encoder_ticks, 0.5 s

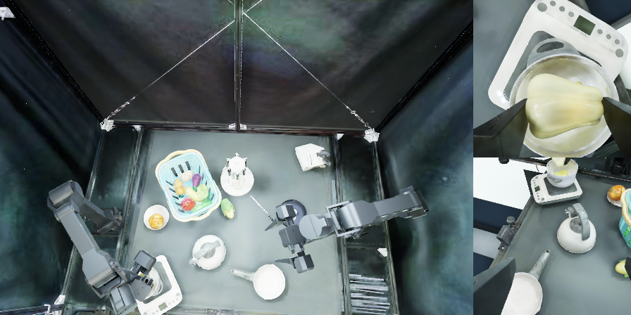R joints -1 70 80 -49 0 -1, -100 -130 308, -23 73 -64, 95 30 1, 86. L joints -40 81 67 -65 -5 -26, -217 291 137, -10 -18 -98, -88 48 0, 54. Camera -205 -24 1218, 38 1 -92, 2 -100 0
2039,2848,2957,1488,2044,2041,86,1589,2972,2810,1311,1991,1757,54

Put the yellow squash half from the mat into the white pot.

2039,2848,2957,1488,2044,2041,86,1564,2968,2799,1317,1989,1737,13
